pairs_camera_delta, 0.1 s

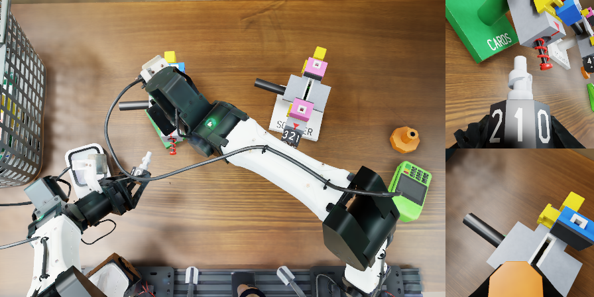R -122 -107 786, -44 -35 82, 78 -61 16, 20. L -184 65 830, 67 -49 56, 64 0 -77, 40. Camera 906, -1 -30 -95

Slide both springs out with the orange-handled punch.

R: position x=-8 y=-11 z=-19 rotation rx=+1.0 ry=-2.3 rz=-0.2 grip=-20 | L: position x=+0 y=+0 z=+0 grip=-16
